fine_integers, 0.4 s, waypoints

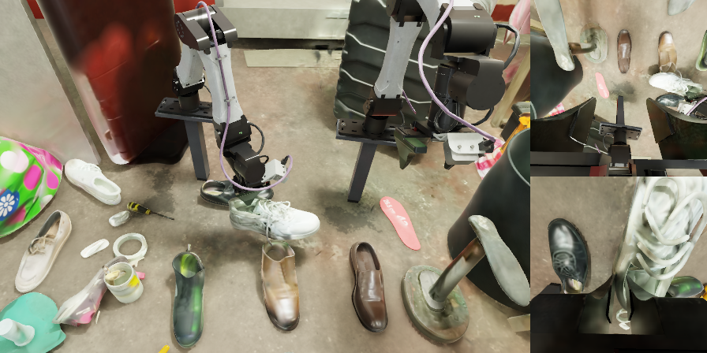R 218 -48 188, -4 36 -93, 98 21 4, 17. L 310 344 502, 39 8 -92, 20 -98 0, 86. Camera 866 121 1019, -66 -12 -74, -19 98 0
21845,-4760,18793,-17792,-22294,-3854,1686,30953,34439,50152,-30197,-2995,-6266,8645

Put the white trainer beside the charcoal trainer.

27585,-3759,19290,-22520,-18502,-4813,0,30873,34437,50130,-30279,-3013,-6262,8700
